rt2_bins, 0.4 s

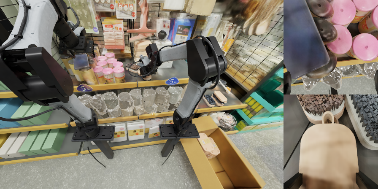R 375 -56 30, 50 32 -80, 53 -85 0, 53. L 271 268 220, 47 -2 -88, 0 -100 2, 98. Camera -246 -2 469, 69 -4 -72, -4 -100 2

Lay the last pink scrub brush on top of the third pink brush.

0 128 128 153 130 122 128 221 128 128 128 128 128 128 0
